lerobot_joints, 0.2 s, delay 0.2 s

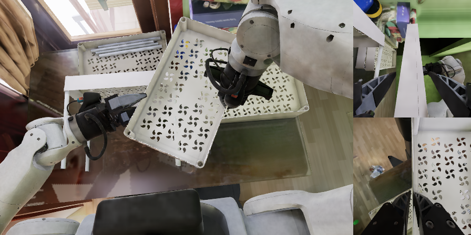R joints -101 62 104 -117 54 -35 65, 275 -175 322, -23 12 -97, 50 87 -1, 4. L joints 106 -25 -84 -130 -145 35 -1, 300 34 315, 29 -96 0, -1 0 100, 79. Camera 96 -49 892, 27 1 -96, -11 -99 -4
{"right_j1.pos": -101.0, "right_j2.pos": 62.1, "right_j3.pos": 104.2, "right_j4.pos": -117.3, "right_j5.pos": 54.1, "right_j6.pos": -35.5, "right_j7.pos": 64.8, "right_grip.pos": 6, "left_j1.pos": 106.1, "left_j2.pos": -24.9, "left_j3.pos": -84.3, "left_j4.pos": -130.5, "left_j5.pos": -144.5, "left_j6.pos": 35.2, "left_j7.pos": -1.2, "left_grip.pos": 99}

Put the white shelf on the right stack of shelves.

{"right_j1.pos": -101.0, "right_j2.pos": 62.1, "right_j3.pos": 104.2, "right_j4.pos": -117.3, "right_j5.pos": 54.1, "right_j6.pos": -35.5, "right_j7.pos": 64.8, "right_grip.pos": 0, "left_j1.pos": 111.2, "left_j2.pos": -23.3, "left_j3.pos": -89.1, "left_j4.pos": -130.3, "left_j5.pos": -144.3, "left_j6.pos": 36.6, "left_j7.pos": -3.5, "left_grip.pos": 100}
